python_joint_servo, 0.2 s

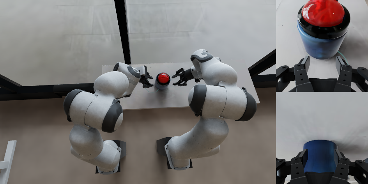R joints 4 14 -23 -131 52 112 -10, 469 -266 58, -1 71 -71, -100 0 0, 50. L joints -23 15 -4 -130 -77 140 83, 469 -90 59, 0 -71 -70, -100 0 0, 50. Camera 18 27 1064, 35 -1 -94, -5 -100 -1
right.servo_j([0.064, 0.246, -0.410, -2.288, 0.911, 1.961, -0.176])
right.gripper.move(0.050)
left.servo_j([-0.395, 0.264, -0.074, -2.276, -1.341, 2.450, 1.450])
left.gripper.move(0.050)

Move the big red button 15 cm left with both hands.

right.servo_j([0.078, 0.262, -0.394, -2.302, 0.939, 1.994, -0.189])
left.servo_j([-0.411, 0.304, -0.087, -2.250, -1.369, 2.478, 1.464])
